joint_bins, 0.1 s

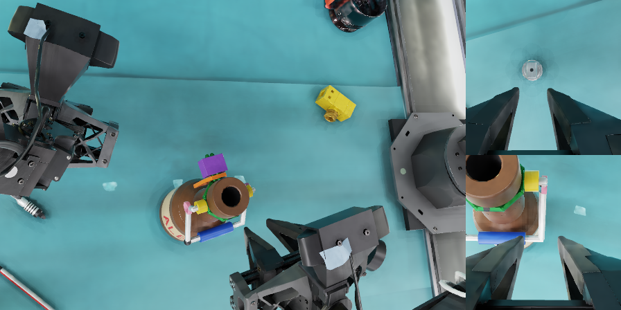R joints 28 19 3 -40 85 115, -85 -66 137, 66 15 -74, 25 -97 2, 25. L joints -4 -5 42 39 50 -104, 74 161 78, 47 -17 -87, -30 -95 2, 21. Camera -114 199 696, 19 -38 -90, -9 -92 37

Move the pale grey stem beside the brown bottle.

128 128 128 128 128 128 98 128 128 128 128 128 128 84
